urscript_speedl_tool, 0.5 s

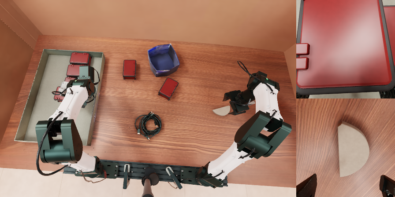R 423 827 245, -18 98 -5, 27 -1 -96, 70. L -345 800 289, -56 82 13, 18 -3 98, 72. Camera 893, 1 94 33, 100 -1 0

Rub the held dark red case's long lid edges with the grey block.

speedl(in_tool([0.000, 0.000, 0.000, 0.00, 0.00, 0.00]), a=5) # right
rq_move(60) # right
speedl(in_tool([-0.001, 0.000, 0.001, 0.00, 0.00, -0.01]), a=5) # left
rq_move(170) # left
